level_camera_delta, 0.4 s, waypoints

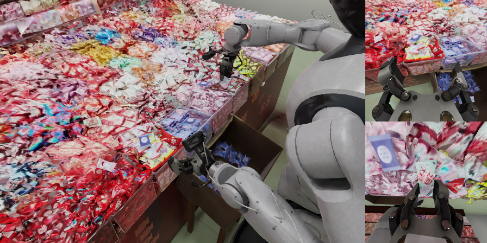R 212 677 1049, -12 99 8, 56 0 83, 33. L 4 640 525, -65 26 72, 74 -1 67, 121. Camera 882, 0 69 73, 100 0 0

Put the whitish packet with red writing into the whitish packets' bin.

R502515500500501500467
